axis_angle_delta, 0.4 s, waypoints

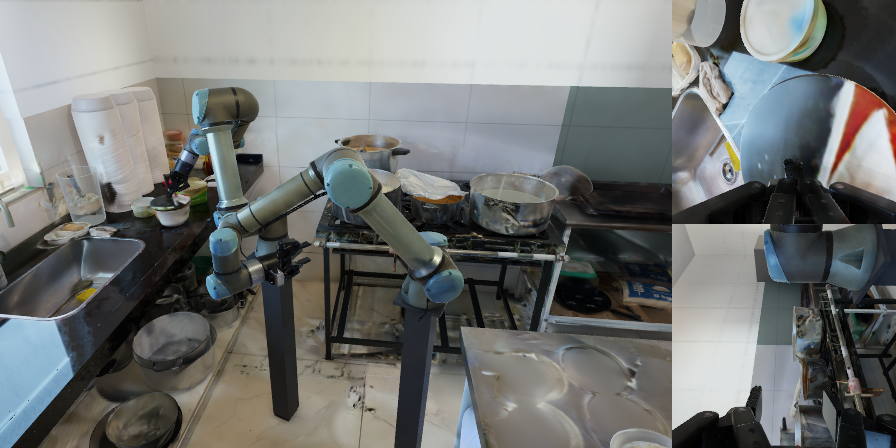R -196 32 235, 91 -42 0, 0 0 -100, 53. L 52 903 168, -52 24 -82, 74 -35 -58, 0. Camera -1238 -620 947, 79 42 -45, 46 -89 0

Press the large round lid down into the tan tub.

right position: 0.0 0.0 0.0; rotation: 0.76 0.48 -0.45 0.1; gripper: 5.2
left position: 0.1 -0.2 -0.7; rotation: -0.89 0.46 0.07 0.1; gripper: 0.0
